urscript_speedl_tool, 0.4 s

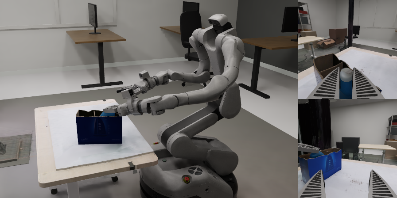R -159 637 1837, -77 14 -62, -62 -1 78, 118. L -223 630 1563, -77 29 56, 59 -1 81, 32. Base. Camera 817, 0 34 94, 100 0 0

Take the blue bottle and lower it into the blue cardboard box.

speedl(in_tool([0.000, 0.000, 0.000, 0.00, 0.00, 0.00]), a=5) # right
rq_move(0) # right
speedl(in_tool([0.002, 0.004, 0.002, -0.01, 0.00, 0.02]), a=5) # left
rq_move(134) # left
set_base([0.000, 0.000, 0.000])
